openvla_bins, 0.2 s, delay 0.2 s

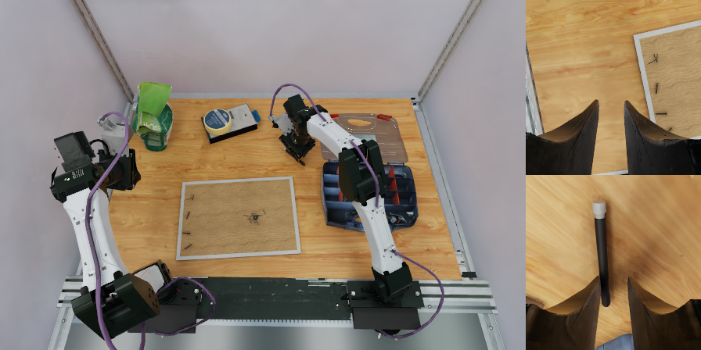R 130 -66 1131, -13 30 95, 72 -62 30, 28. L -345 1 849, 14 -24 96, 98 14 -11, 22. Camera 969, -2 -49 -87

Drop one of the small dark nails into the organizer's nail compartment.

130 125 112 133 125 133 86 134 141 127 117 127 133 64
